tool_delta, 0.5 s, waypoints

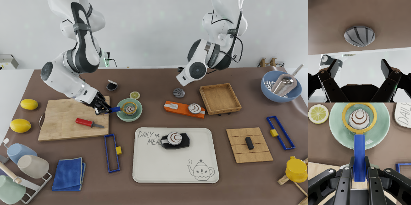R -216 804 535, 48 87 11, 24 -1 -97, 20. L 218 825 819, 10 71 70, -99 -1 15, 88. Camera 891, 1 81 58, 100 -1 0

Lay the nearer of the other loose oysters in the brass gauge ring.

R500500500500500500480 L535502536501499501500
